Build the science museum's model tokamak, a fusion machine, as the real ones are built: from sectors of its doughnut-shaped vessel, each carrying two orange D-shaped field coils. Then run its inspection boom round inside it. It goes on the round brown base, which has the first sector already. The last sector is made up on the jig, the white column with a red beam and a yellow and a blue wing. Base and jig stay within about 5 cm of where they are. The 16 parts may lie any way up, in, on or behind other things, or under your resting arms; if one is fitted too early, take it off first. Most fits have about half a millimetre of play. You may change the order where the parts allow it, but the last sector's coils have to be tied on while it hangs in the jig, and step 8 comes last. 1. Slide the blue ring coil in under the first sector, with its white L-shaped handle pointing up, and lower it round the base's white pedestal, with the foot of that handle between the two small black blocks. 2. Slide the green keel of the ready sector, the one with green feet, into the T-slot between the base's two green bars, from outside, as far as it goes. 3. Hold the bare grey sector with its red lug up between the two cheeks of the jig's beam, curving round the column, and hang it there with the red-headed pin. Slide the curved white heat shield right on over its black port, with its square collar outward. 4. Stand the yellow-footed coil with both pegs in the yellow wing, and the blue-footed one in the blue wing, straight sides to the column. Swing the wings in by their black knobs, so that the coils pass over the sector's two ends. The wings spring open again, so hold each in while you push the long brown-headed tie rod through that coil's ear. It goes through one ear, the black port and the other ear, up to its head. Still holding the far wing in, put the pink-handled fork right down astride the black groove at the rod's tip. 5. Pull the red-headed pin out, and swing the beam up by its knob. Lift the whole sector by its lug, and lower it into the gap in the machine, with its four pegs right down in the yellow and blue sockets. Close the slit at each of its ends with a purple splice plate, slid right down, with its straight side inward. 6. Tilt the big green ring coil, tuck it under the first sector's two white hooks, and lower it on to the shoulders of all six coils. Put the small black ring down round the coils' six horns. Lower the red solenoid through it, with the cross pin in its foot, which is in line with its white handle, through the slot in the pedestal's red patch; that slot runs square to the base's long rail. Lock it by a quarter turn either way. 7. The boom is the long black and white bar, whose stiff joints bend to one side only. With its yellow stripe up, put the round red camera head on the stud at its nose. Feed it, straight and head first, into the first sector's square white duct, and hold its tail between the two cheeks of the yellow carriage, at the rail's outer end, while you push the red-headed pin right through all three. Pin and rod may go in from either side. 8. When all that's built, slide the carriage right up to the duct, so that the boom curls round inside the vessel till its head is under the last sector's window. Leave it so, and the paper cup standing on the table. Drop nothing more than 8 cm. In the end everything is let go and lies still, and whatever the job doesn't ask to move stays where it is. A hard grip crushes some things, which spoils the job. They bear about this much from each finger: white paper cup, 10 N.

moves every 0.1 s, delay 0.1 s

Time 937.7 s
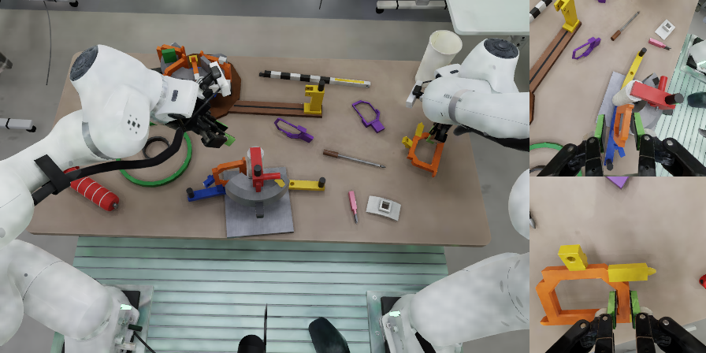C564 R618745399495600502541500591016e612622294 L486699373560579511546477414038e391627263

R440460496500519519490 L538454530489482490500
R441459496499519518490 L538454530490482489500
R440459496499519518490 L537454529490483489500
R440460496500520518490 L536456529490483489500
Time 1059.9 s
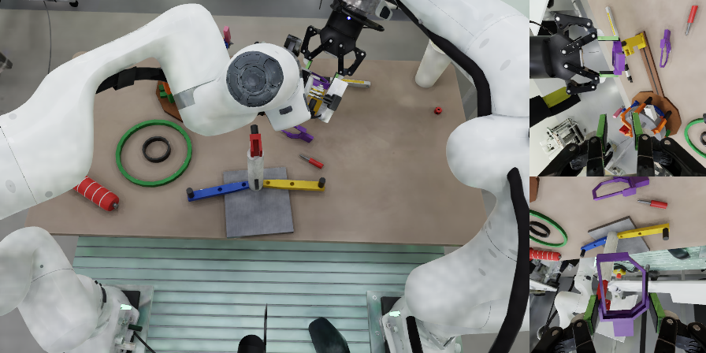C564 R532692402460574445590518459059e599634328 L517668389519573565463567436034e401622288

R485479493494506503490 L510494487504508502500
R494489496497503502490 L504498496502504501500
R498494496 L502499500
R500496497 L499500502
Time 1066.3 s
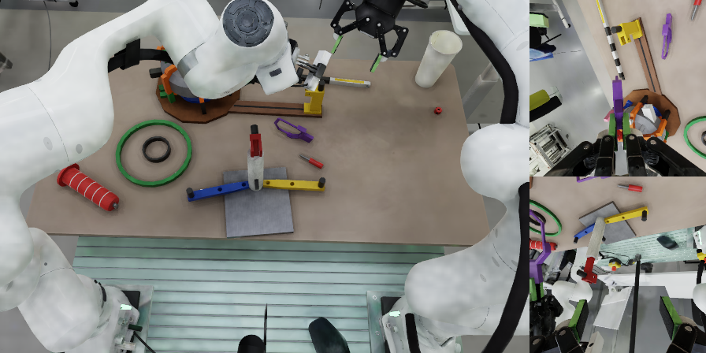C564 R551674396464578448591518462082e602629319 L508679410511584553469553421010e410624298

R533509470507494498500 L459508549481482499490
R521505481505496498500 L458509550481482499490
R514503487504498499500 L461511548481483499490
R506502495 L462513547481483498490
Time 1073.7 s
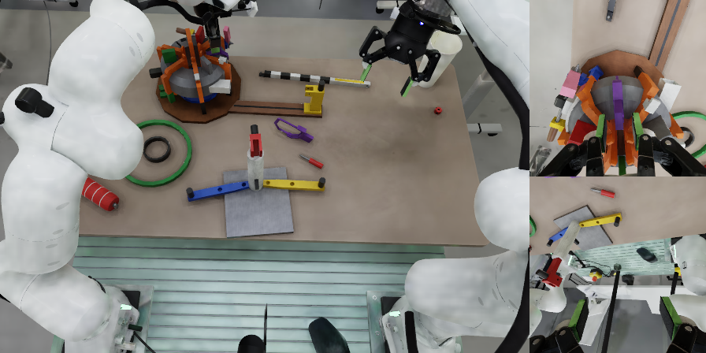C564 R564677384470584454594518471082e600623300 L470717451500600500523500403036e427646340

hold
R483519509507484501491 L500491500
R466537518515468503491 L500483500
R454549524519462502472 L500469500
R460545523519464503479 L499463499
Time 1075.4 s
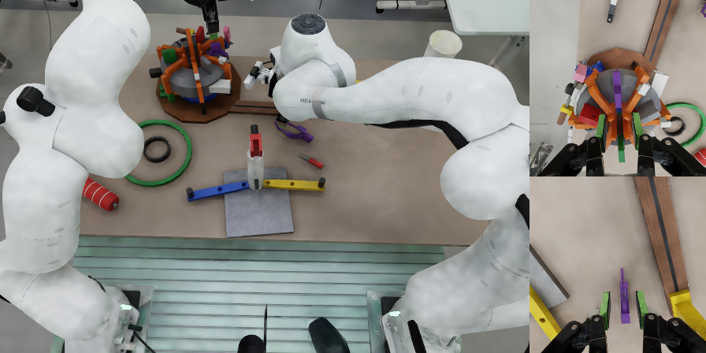C564 R518740408492600503533500595031e591630319 L470704451500600500523500403036e427647341

hold
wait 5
R501512500
R501522500
R500527501500500499500
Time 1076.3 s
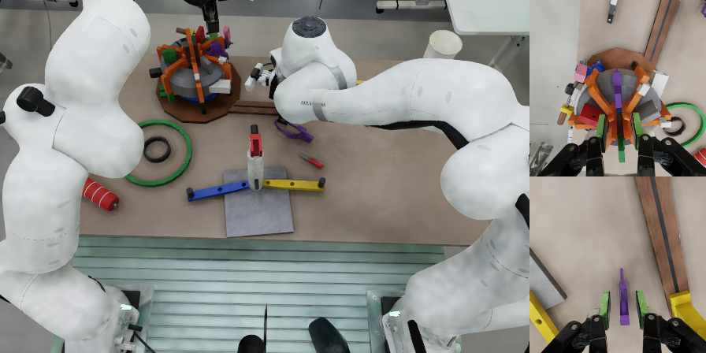C564 R519743408492600503532500595031e592630320 L470704451500600500523500403036e427647341

R499514502
R497508502
R498508501
R499513501
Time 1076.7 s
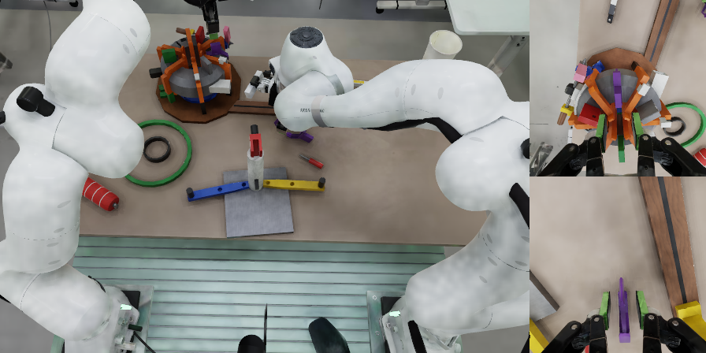C564 R519749408493600503532499595031e591632323 L470704451500600500523500403036e427647341

R498511501
R498508501
R498505500
R499506501
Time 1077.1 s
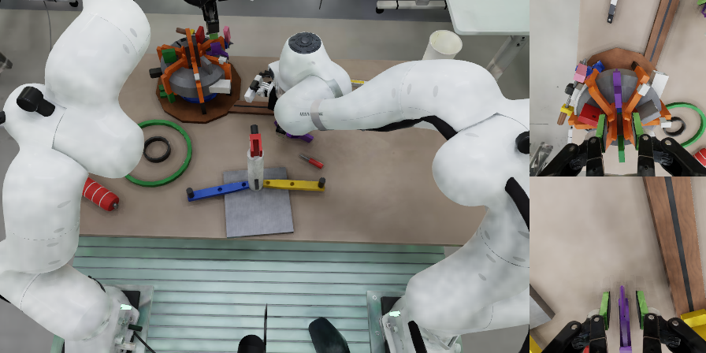C564 R519753408493600503532499595031e591633325 L470704451500600500523500403036e427647341

R499507501
R498509501
R498506501
R499502501
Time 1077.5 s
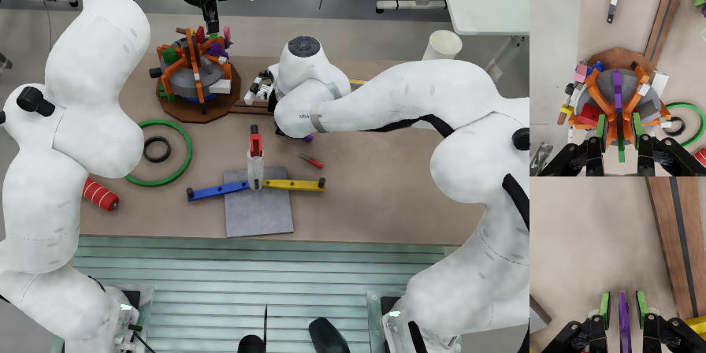C564 R518755408493600503532499595031e590634326 L470704451500600500523500403036e427647341

hold
R500500500500500500469
R500500500500500500469
R500500500500500500471
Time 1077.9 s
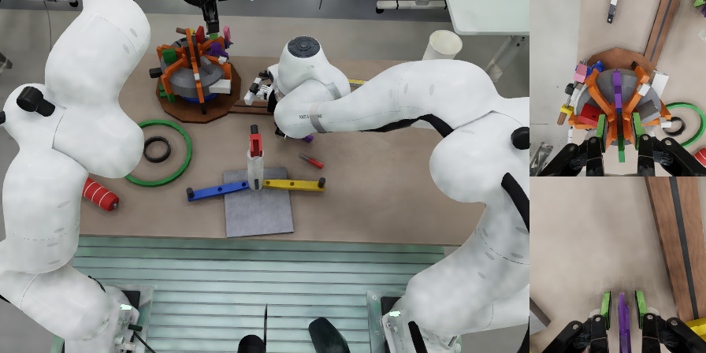C564 R518756408493600503532499595024e590634327 L470704451500600500523500403036e427647341

R500500500500500500480
R499500500500500500488
R500500500500500500495
R500500500500500500495
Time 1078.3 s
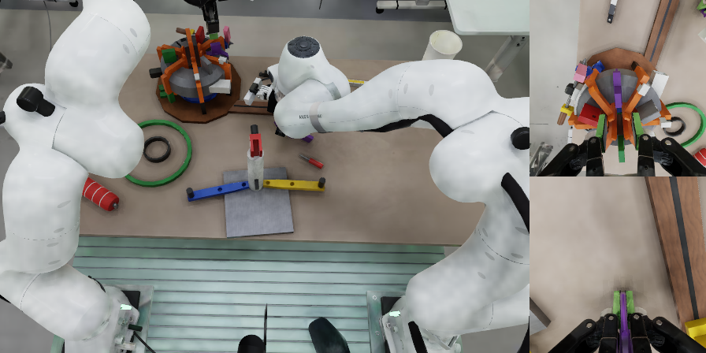C564 R518756408493600503532499595005e590634326 L470704451500600500523500403036e426646340

R500500500500500500495
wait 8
R500492500 L499490485494484493500
R500484500 L499481471488469487500
R500471499 L496473462485465483500
R500465499499501501495 L497475463485465484500
R497451499496507503495 L501479462485465484500
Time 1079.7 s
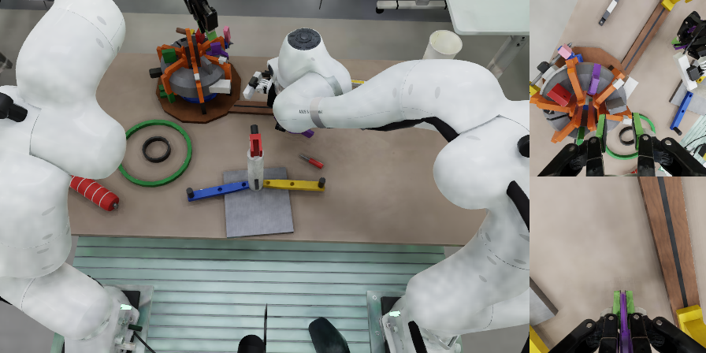C564 R518748408493600504532499595005e591632323 L469696440520597487559478423036e420639334

R495441498493511505495 L500478463485465484500
R490432497489516507495 L499476462486465484500
R487431496487520509495 L499476462486464484500
R483435497484526512495 L499477463486464484500
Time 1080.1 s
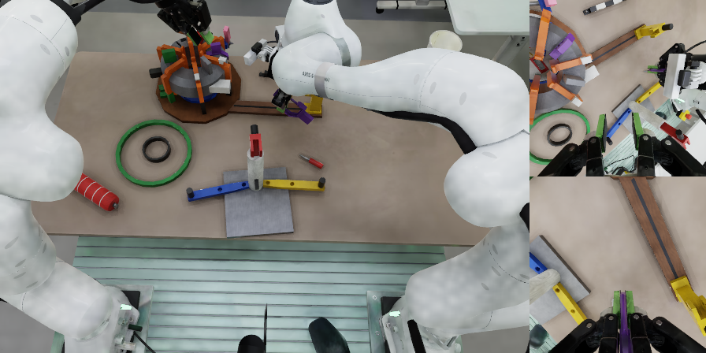C564 R515723408485599495550512586005e592628316 L469686425549586486580449469036e409629318

R481438496482531514495 L499477463486465484500
R480450496481532515495 L499477463486465484500
R480459496481533515495 L500476463486464484500
R479470496481533515495 L499477463486464485500
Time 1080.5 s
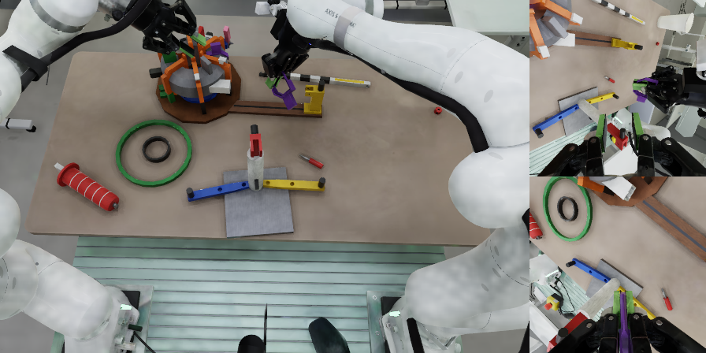C564 R507698407460590483576543549005e594627314 L468675411572570501567430524036e397623292

R479475496481533515495 L499477463486464485500
R479481496481534515495 L498477464486464485500
R479484497482534515495 L498478465487464485500
R479487497482534515495 L499481470488470488500
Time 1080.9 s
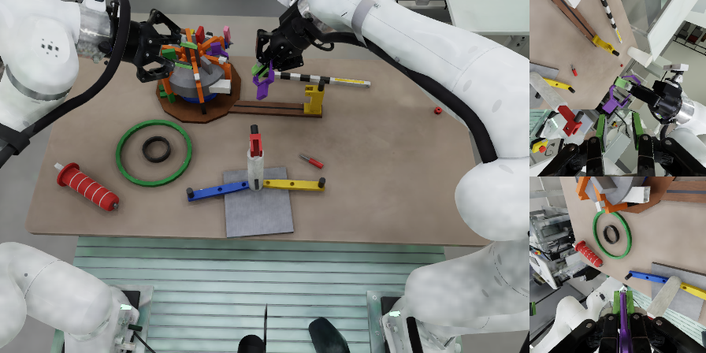C564 R498688406434573486575566493005e595625308 L467665396578555529526429566036e388628262

R479488496482534515495 L499484475490475490500
R479490497482534515495 L499489486493483494500
R480491497482534515495 L500493491496488496500
R483491497485529513495 L501498496498495498500
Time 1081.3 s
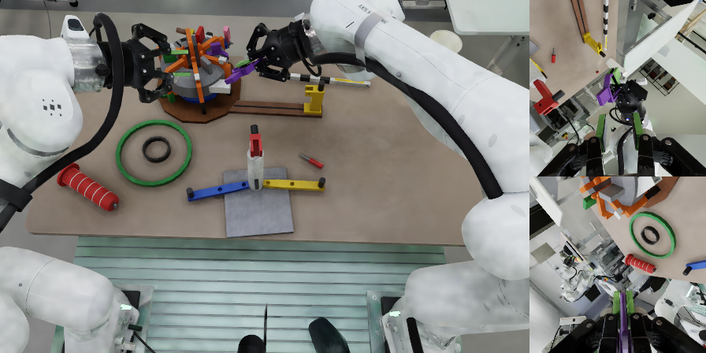C564 R489682405417555506543570443005e593623296 L466659387573550547493437578036e389638243

R486491498488524510495
R491490500491517507495
R495493500494511505495 L501498501
R499497500497505502495 L501498501
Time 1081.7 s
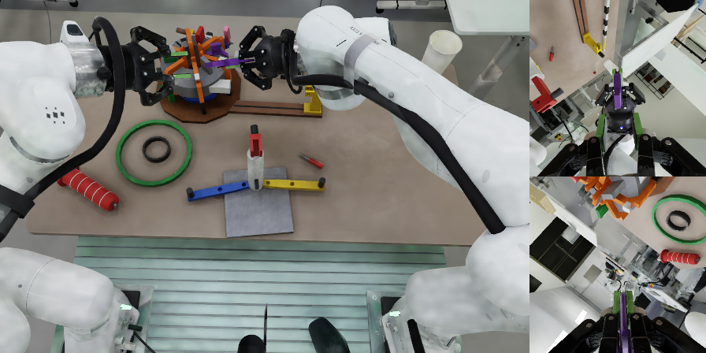C564 R484679404415547524513563423005e592622288 L466659386572550548490438578036e390639241

hold
hold
hold
hold
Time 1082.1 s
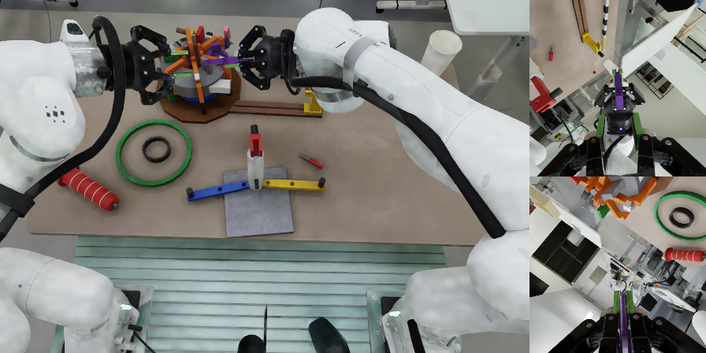C564 R484678404415546526510562422005e592622288 L467659386572550548490438578036e390638242

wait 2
L508506507499501499500
L513511512498501498500
L515512515
L512507511500501499500
L510504505
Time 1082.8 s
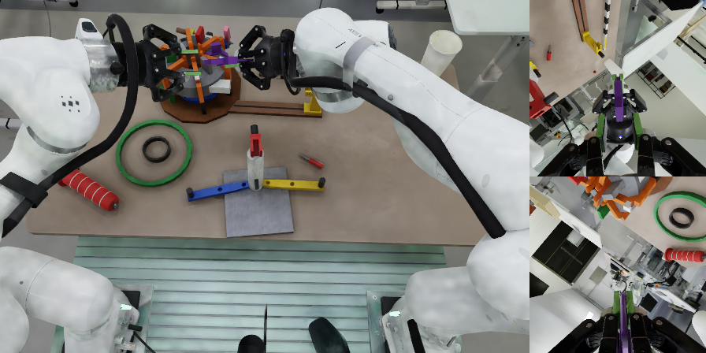C564 R484678404415546526510562422005e592622288 L471663391573549546490440579036e391634247

L508505505
L507504505
L506503504
L506503503
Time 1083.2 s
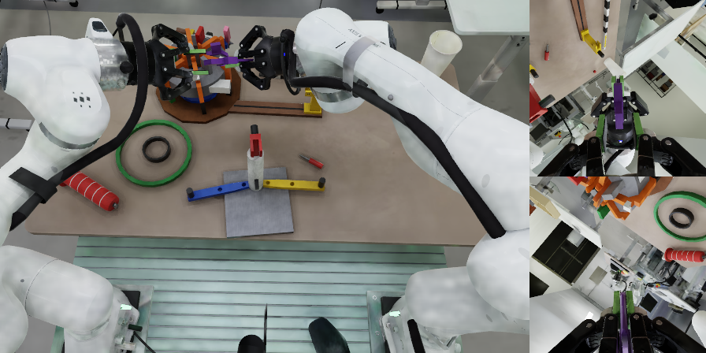C564 R484678404415546526510562422005e592622288 L474665393574549546491440579036e391632251

L506503503
L506503503
L504502503
L502501501
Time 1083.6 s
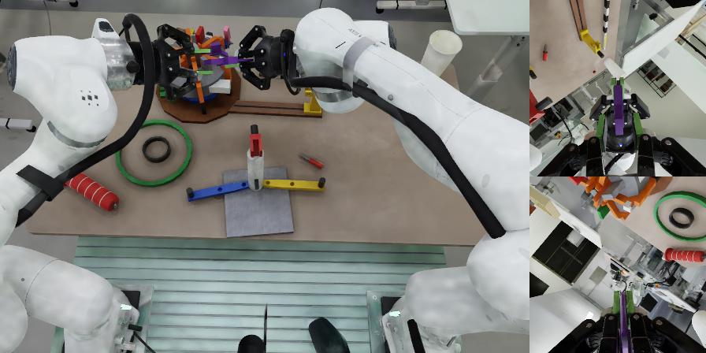C564 R484678404415546526510562422005e592622288 L476666394574549546491440579036e392631253

hold
L500499500500500500464
L500499500500500500464
L500499499500500500467
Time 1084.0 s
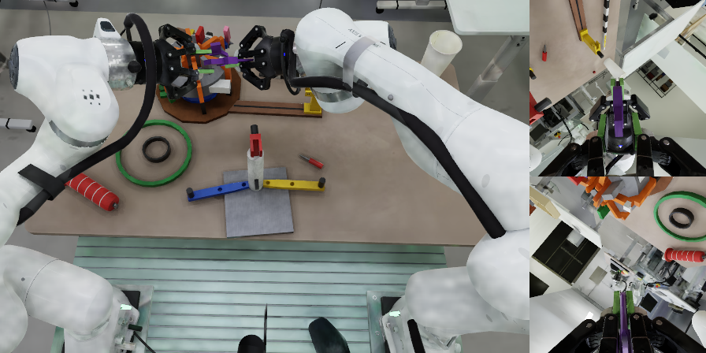C564 R484678404415546526510562422005e592622288 L476666394574549546491440579028e392631254

L500500499500500500477
L500500500500500500487
L500500500500500500490
L500500500500500500490
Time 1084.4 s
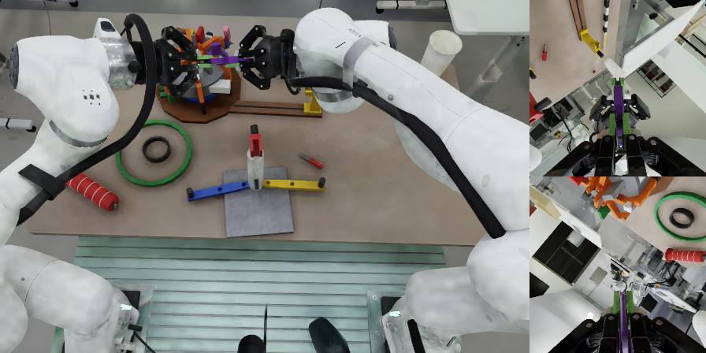C564 R484678404415546526510562422005e592622288 L477666394574549546491440579010e392631254

L500500500500500500490
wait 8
R500500500500500500526
R500500500500500500526
R500500500500500500525
R501499502500501500517
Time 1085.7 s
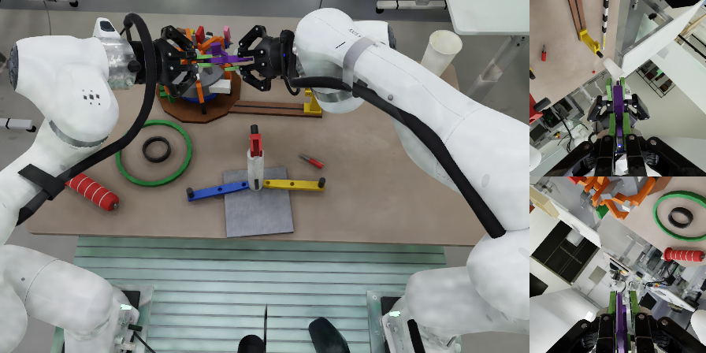C564 R484678404415546525510561422018e592622287 L476666394574549546491440579010e392631254

R513493498500500500509
R522488494
R526486492
R514494494
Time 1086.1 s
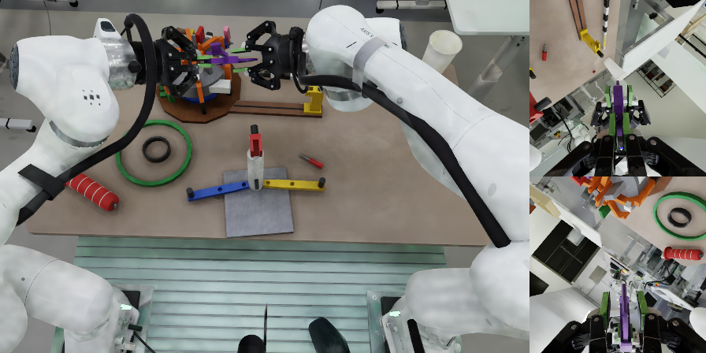C564 R489675403415546525510562422031e592622283 L477666394574549546491440579010e391631254

R510497497
R511496498
R514493496
R511495495
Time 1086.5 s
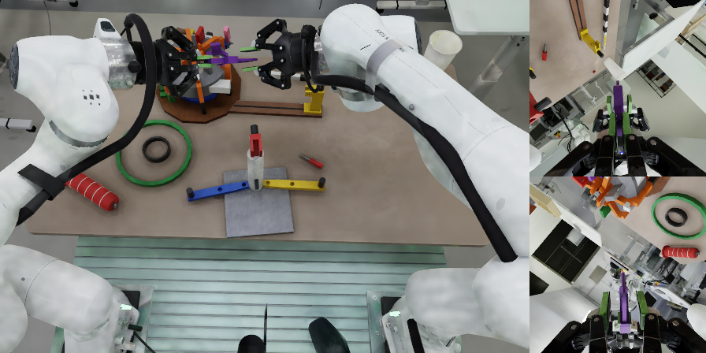C564 R494673401415546525510562422031e593622278 L477666394574549546491440579010e391631254

R508497497
R507497499
R508497498
R508497497
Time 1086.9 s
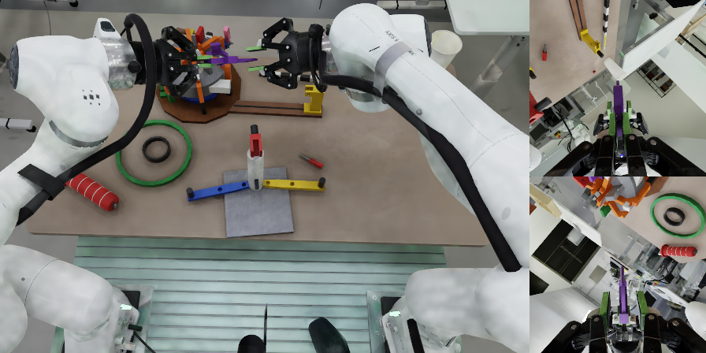C564 R496671400415546525510562422031e594622275 L477666394574549546491440579010e392631254

R508497497
R505499499
R503500500
hold
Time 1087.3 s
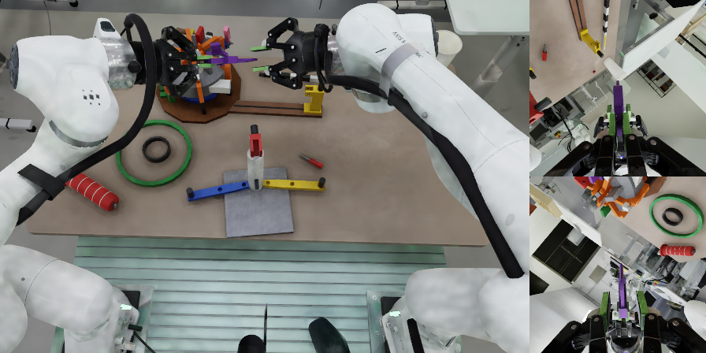C564 R498670400415546525510562422031e594622274 L477666394574549546491440579010e392630255

hold
L488496524497506511490
L477492548494512522490
L467484568491513528490
L473480564492513526490
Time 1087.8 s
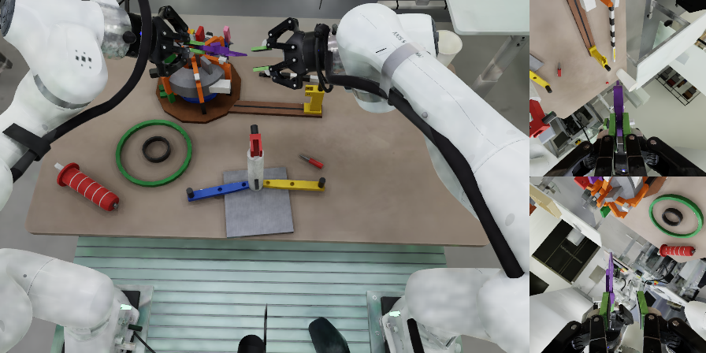C564 R499670400415546525510561422031e594622274 L470665406567565536511444582010e397626266

L479483555493513525490
L484490534495508515490
L485493535496507514490
L491495520498505510490
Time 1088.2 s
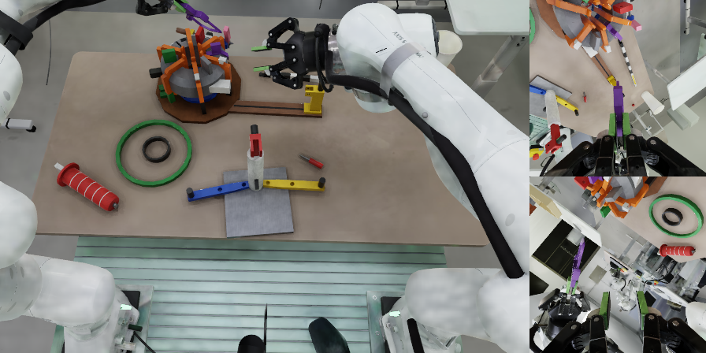C564 R499670400415546525510561422031e594622274 L461660426549585520539458582010e404623298

L483499536496507516490
L489504526497506511490
L486505534496507514490
L490501523497506510490
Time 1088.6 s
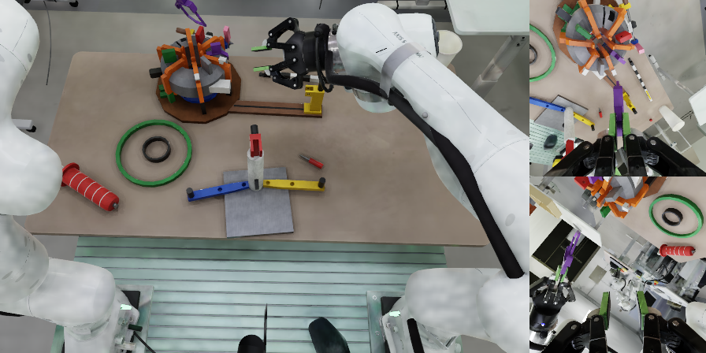C564 R499670400415546525510561422031e594622274 L455662438534593512553470579010e406628317

L483519532496507515490
L482537537496510518490
L483552535496509518490
L488554529497507513490
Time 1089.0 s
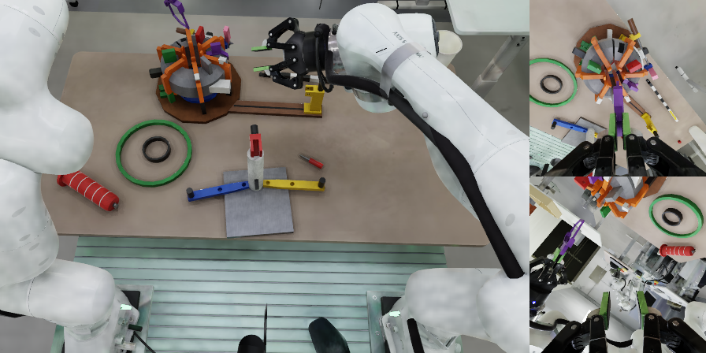C564 R499670400415546525510561422031e594622273 L447673451513599503567489573010e410638336

L490545519499505509490
L494537517499503507490
L500525512500502504490
L501517510
